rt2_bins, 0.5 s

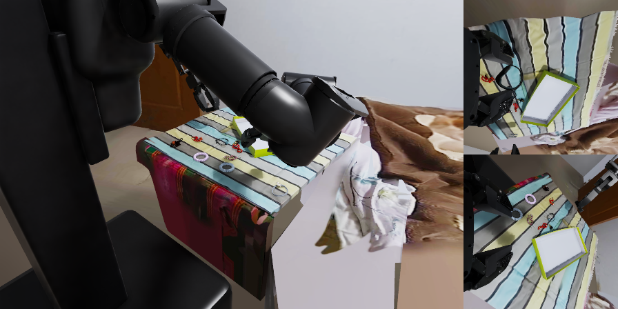R 349 -190 97, 26 58 -78, 67 -68 -28, 66. L 489 139 85, 8 -50 -86, -20 -85 48, 60. Camera -368 -674 622, 65 54 -54, 64 -77 0

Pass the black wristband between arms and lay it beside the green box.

0 114 81 111 65 160 106 50 145 149 100 193 101 111 196
